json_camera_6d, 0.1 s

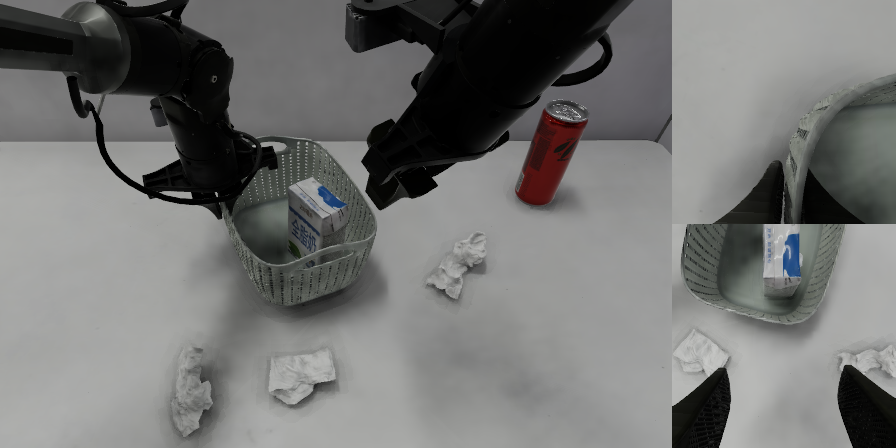R 58 -40 368, -29 40 87, 76 -45 46, 56. L -143 -23 568, -6 52 85, 94 -26 22, 5. Camera 448, 1 -72 -70
{"right": {"position": [0.058, -0.040, 0.368], "rotation": [-0.581, -0.795, 0.175, 0.760, -0.454, 0.465], "gripper": 0.056}, "left": {"position": [-0.143, -0.023, 0.568], "rotation": [-0.340, -0.812, 0.474, 0.939, -0.262, 0.224], "gripper": 0.005}}

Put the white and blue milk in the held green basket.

{"right": {"position": [0.056, -0.040, 0.368], "rotation": [-0.585, -0.793, 0.172, 0.755, -0.455, 0.471], "gripper": 0.056}, "left": {"position": [-0.142, -0.014, 0.580], "rotation": [-0.338, -0.818, 0.466, 0.940, -0.266, 0.215], "gripper": 0.000}}
